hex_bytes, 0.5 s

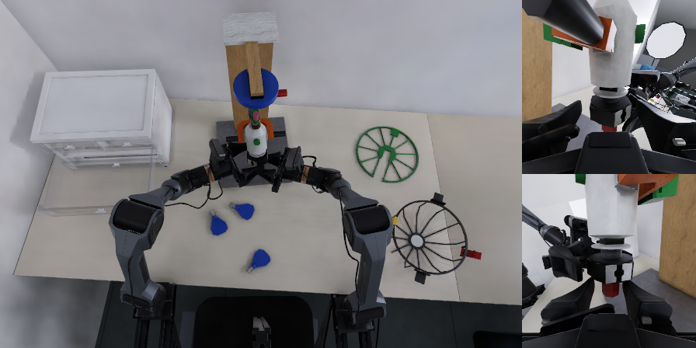R 14 923 404, -96 10 27, 29 23 93, 46. L -5 894 415, 92 3 39, 39 -27 -88, 90. Camera 1088, 2 93 37, 100 -2 0

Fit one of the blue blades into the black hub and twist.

7FD8146747E87008028647F07F56DC7FE7B67F614E
